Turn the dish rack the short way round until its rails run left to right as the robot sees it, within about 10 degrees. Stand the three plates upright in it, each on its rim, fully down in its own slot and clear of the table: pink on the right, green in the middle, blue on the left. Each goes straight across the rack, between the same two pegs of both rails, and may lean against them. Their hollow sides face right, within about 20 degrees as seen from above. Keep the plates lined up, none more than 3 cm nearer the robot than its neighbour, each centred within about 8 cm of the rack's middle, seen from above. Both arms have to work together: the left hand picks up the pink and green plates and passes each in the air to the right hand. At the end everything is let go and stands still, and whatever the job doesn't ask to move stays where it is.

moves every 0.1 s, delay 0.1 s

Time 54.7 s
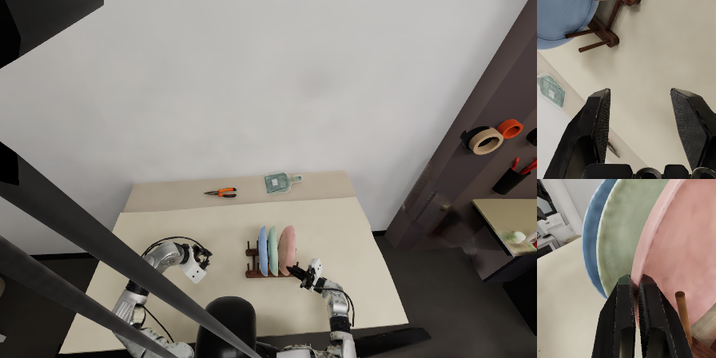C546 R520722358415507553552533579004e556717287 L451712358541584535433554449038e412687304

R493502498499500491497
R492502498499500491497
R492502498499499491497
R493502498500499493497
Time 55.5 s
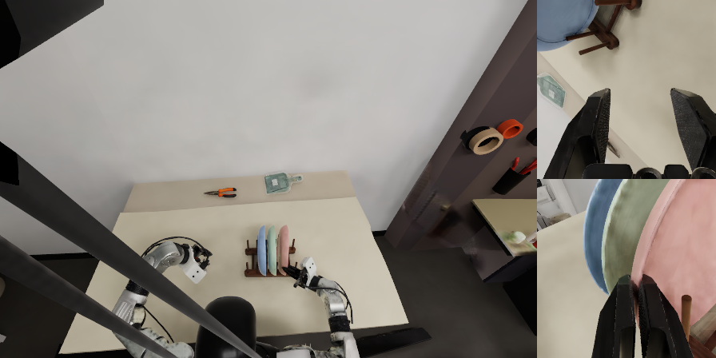C546 R516723358417519553556524579004e557715287 L451712358541584535433554449038e412687304

R500501498
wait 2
R500501499499500500514
R500501499499500500511
R500500500500500500507
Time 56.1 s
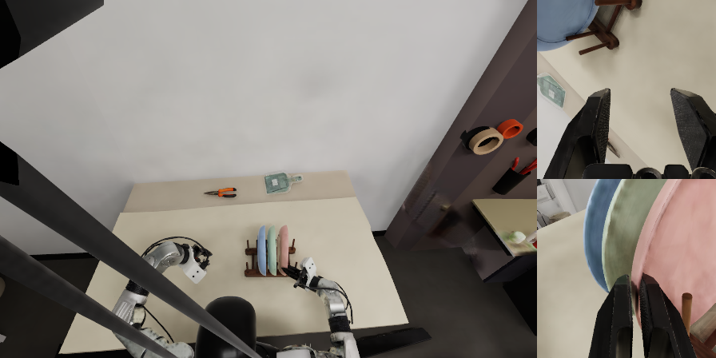C546 R516724358418520553557525579010e557715287 L451712358541584535433554449038e412687304

R500497501
R500497501
R500497501
R506497496
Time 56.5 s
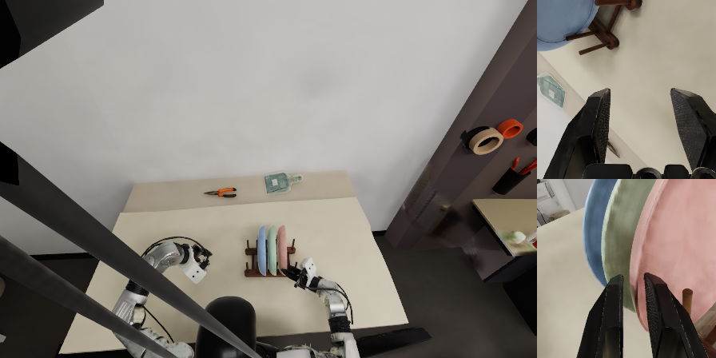C546 R516724358418521553557525579014e558715286 L451712358541584535433554449038e412687304

R513495491
R524492482
R531488476
R534480469501500501521
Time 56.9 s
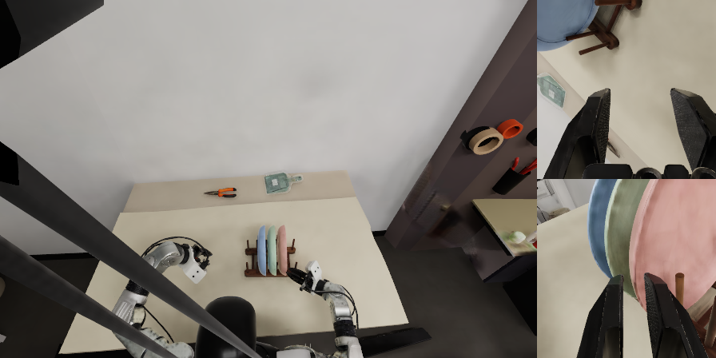C546 R524723352418522552557525579014e560712281 L451712358541584535433554449038e412687304

R533473466502500502520
R525474472502500502512
R518477480503500502500
R510485490
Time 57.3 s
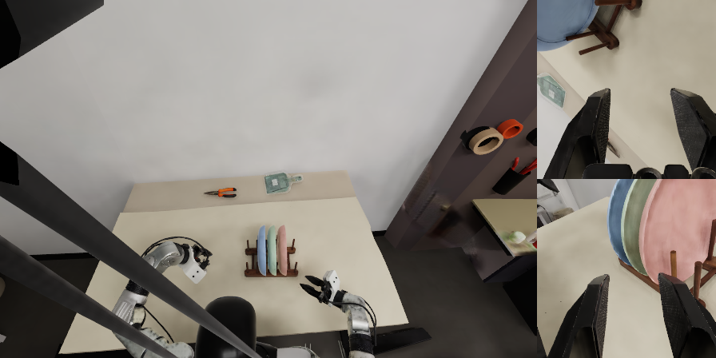C546 R533717343418522552557525578033e563707273 L451712358541584535433554449038e412687304

R505492496
R502496499
R502498499
R502499500
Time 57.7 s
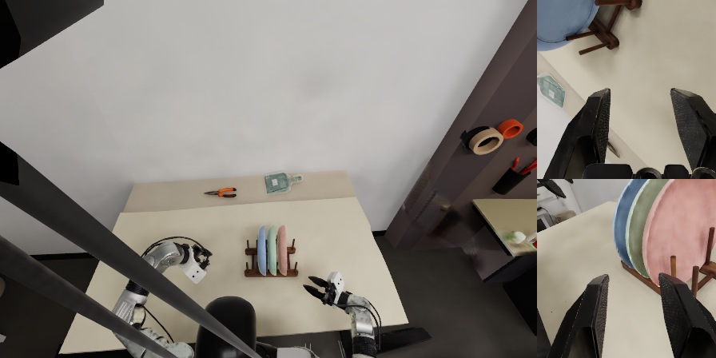C546 R534715341417520552556524579034e563705271 L451712358541584535433554449038e412687304

hold
hold
hold
hold
hold
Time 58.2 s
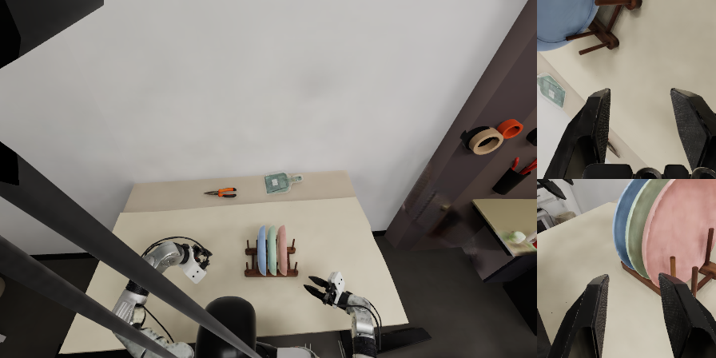C546 R535714341417520553556524579034e563705271 L451712358541584535433554449038e412687304

hold
hold
hold
hold
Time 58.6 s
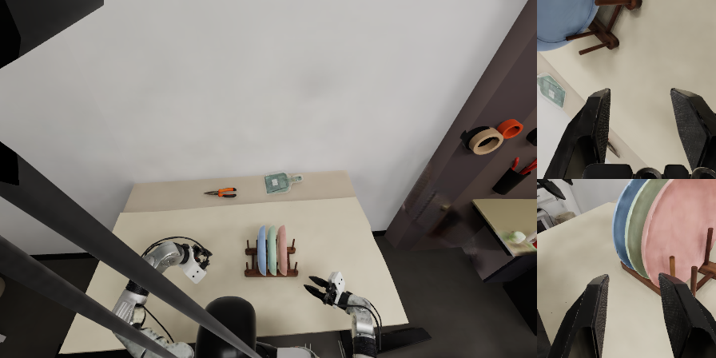C546 R535714341417520553556525579034e563705271 L451712358541584535433554449038e412687304

hold
hold
hold
hold
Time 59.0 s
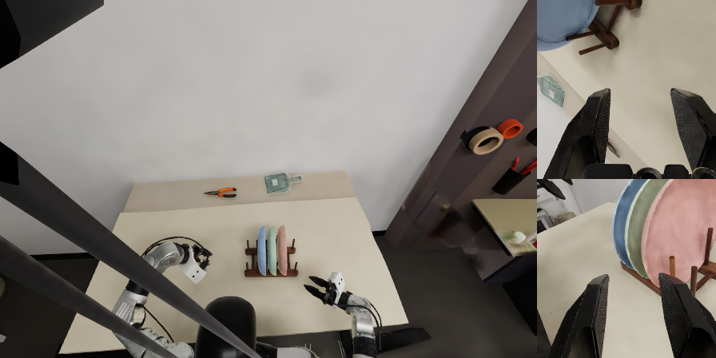C546 R535714341418520553556525579034e563705271 L451712358541584535433554449038e412687304

hold
hold
hold
hold
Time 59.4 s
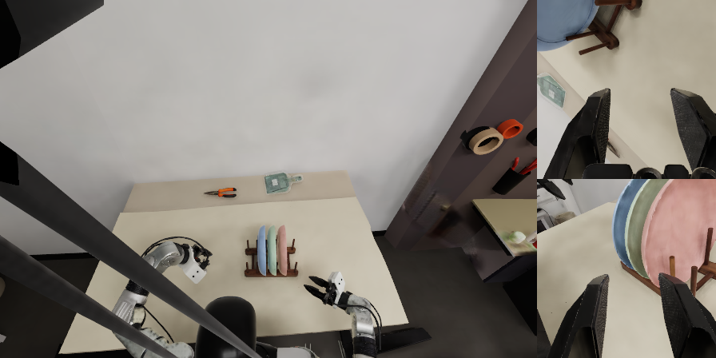C546 R535714341417520553556525579034e563705271 L451712358541584535433554449038e412687304

done
